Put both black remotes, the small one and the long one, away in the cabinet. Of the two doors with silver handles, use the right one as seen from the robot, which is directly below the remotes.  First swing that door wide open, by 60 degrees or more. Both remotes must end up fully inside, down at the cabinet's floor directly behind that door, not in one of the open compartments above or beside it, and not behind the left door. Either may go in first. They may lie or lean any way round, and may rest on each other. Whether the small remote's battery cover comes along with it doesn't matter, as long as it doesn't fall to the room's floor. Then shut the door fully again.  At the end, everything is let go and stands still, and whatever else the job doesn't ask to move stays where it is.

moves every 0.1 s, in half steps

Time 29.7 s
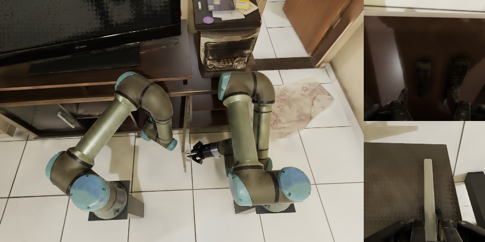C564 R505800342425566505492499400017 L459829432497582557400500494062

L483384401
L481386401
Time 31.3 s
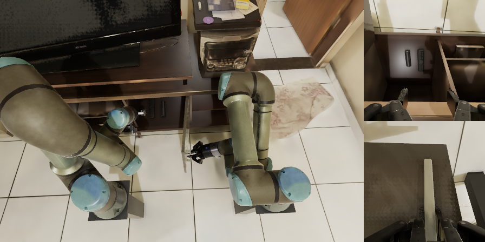C564 R505800342425566505492499400017 L436738380497582557400500494062

L483450493
L492478497
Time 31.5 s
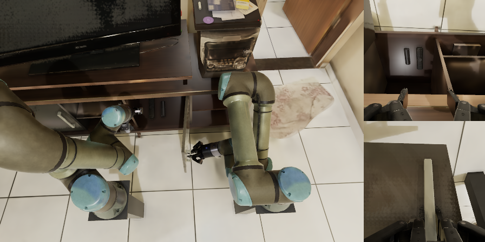C564 R505800342425566505492499400017 L434733380497582557400500494062

hold
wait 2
R475502502500508500490 L487468496
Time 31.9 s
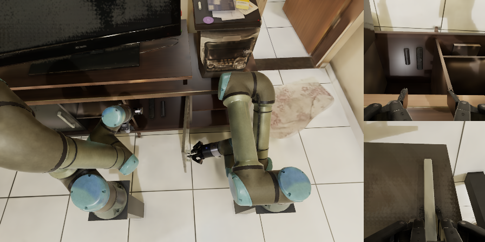C564 R505800342425566506492499400017 L434733379497582557400500494062

R453504502500518500490 L473440491
R419504508500528500490 L452396485498500500500
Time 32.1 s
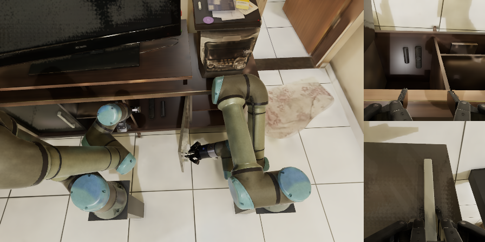C564 R502801342425566509488499401017 L432729379497582557400500494062

R408504514500534498490 L442378481
R394506521500538498490 L435356478
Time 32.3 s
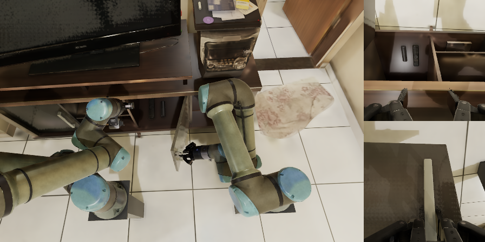C564 R494801343427566516478500402017 L427718377497583556400500494062

R393506529500540498490 L433356476498500500500
R392506537500540500490 L433354476
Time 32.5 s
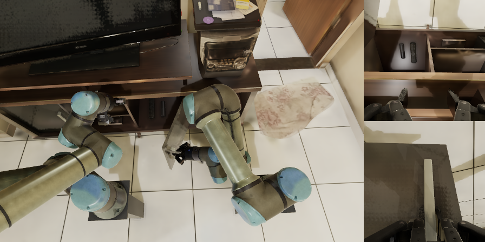C564 R481801346431566528463500407017 L420702374497583555400500494062

R393504541500540500490 L431354475496500499500
R397504550500540500490 L437366476
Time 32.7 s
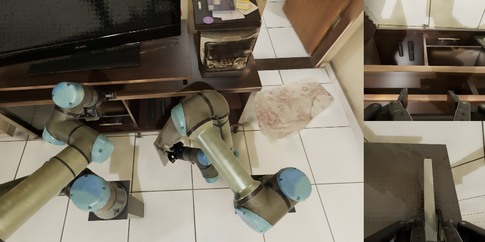C564 R472801350435566537451500413017 L414689372497584554400500494062

R402504555500540500490 L441374479496500499500
R405504564500540500490 L454402484
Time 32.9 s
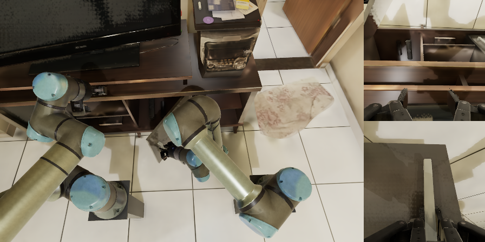C564 R463802355440566545441500419017 L408679370497584553400500494062

R408504569502542498490 L462418487
R413504576502542498490 L479458492
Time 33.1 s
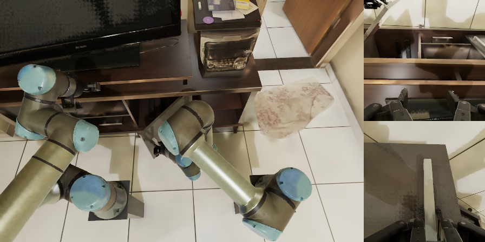C564 R457802360444566550433501426017 L406673370497585553400500494062

R419504579502540498490 L491480496
R426504584500540500490
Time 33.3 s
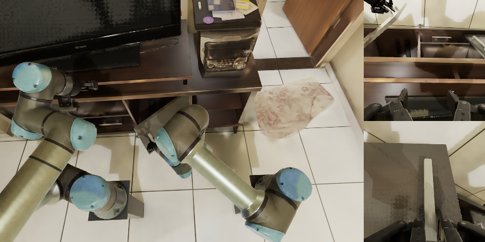C564 R449802367452566558424502435017 L405671369497585553400500494062

R429502589500540500490
R436502594500540500490
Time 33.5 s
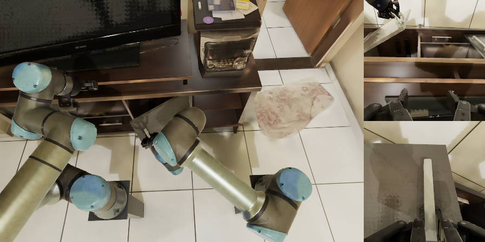C564 R442803377462566565415502448017 L405671369497585553400500494062

R441502599502540500490
R449502602502540500490
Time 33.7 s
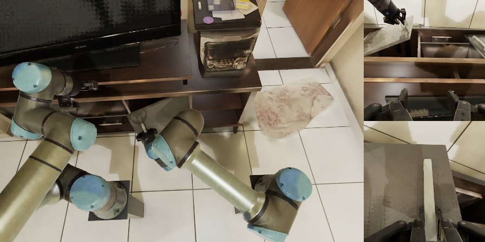C564 R436803386470566569409502459017 L405671369497585553400500494062

R454502606502542500490
R463500601500538500490
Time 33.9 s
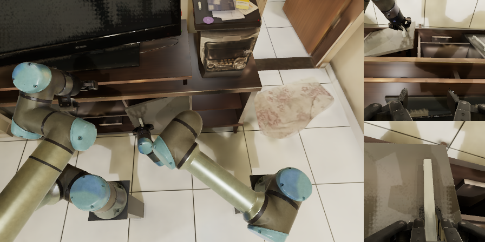C564 R433803393477566572405502468017 L405671369497585553400500494062

R470500598500536500490
R479500580500530500490
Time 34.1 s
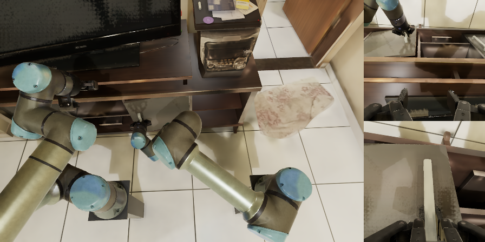C564 R430803404487566574402502481017 L405671369497585553400500494062

R485500569502524500490
R491500547502518500490
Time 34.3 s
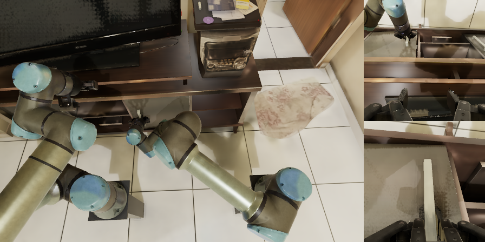C564 R429803410493565575401502489017 L405671369497585553400500494062

R493500539502514500490
R496500524500508500490
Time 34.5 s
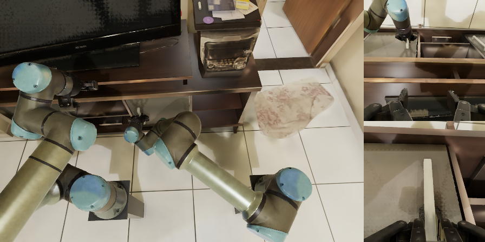C564 R429803413496565576400503493017 L405671369497585553400500494062

R497498514
R499500506
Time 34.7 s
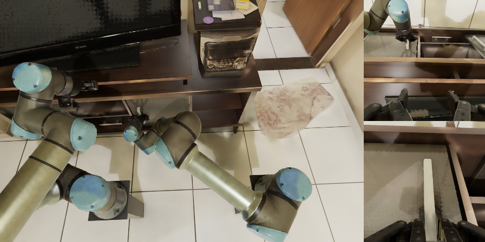C564 R428803414497565576400503493017 L405671369497585553400500494062

hold
hold
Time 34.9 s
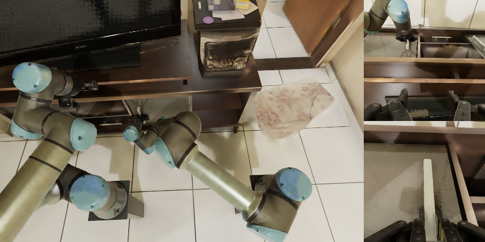C564 R428803414496565576400502493017 L405671369497585553400500494062

hold
hold
R500498502500502500538
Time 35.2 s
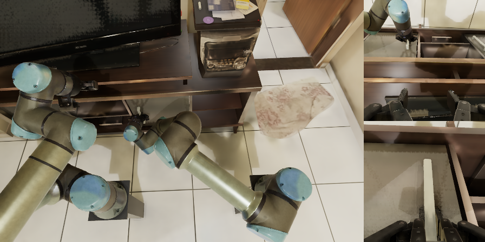C564 R428803414496565576400502493017 L405671369497585553400500494062

R500498500500502500538
R501486486500502500538
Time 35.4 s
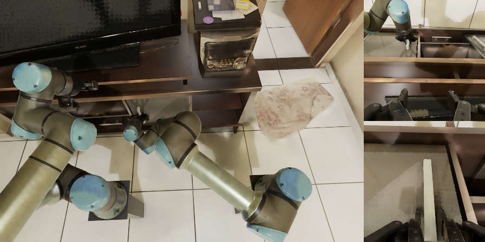C564 R428803414497565576400502494033 L405671369497585553400500494062

R501472470500500498528
R501452447500500500515
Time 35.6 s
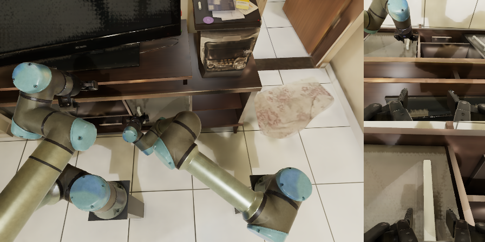C564 R428800410497565576400503494054 L405671369497585553400500494062

R504442436
R503436427
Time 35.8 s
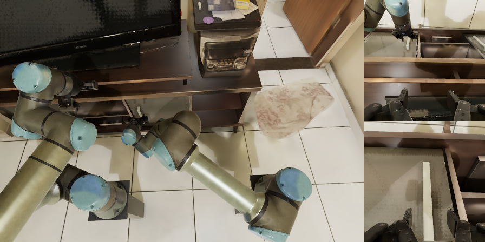C564 R428797406497566575400502493055 L405671369497585553400500494062

R503436427
R502460456
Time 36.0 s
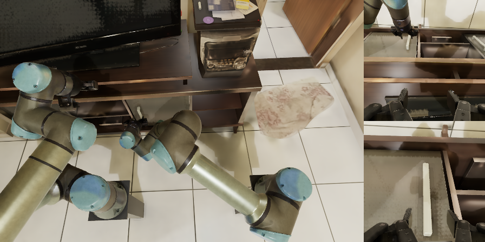C564 R429790398496565576400502493055 L405671369497585553400500494062

R501482482
hold
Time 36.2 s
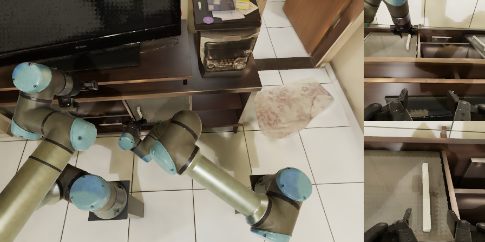C564 R429788397496565576400502493055 L405671369497585553400500494062

hold
hold
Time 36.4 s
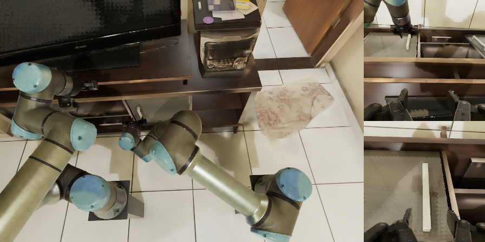C564 R429788397496565576400502493055 L405671369497585553400500494062

hold
hold
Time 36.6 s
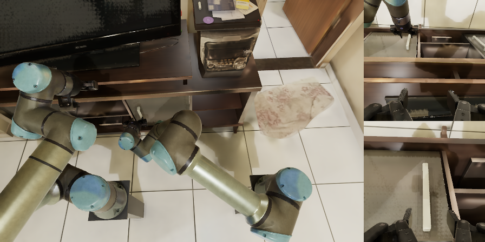C564 R429788397497565576400502493055 L405671369497585553400500494062

hold
hold
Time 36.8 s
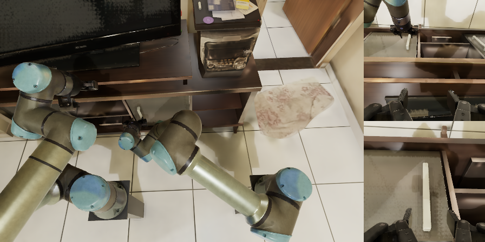C564 R429788397497565576400502494055 L405671369497585553400500494062

hold
hold
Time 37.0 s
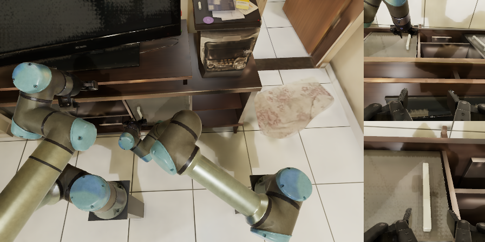C564 R429788397497565576400502494055 L405671369497585553400500494062

hold
hold
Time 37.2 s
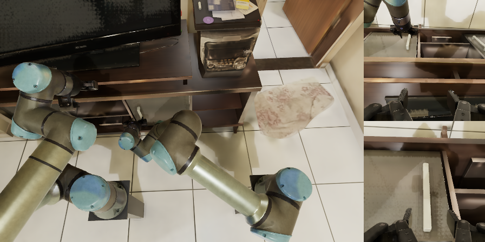C564 R429788397497565576400502494055 L405671369497585553400500494062

done
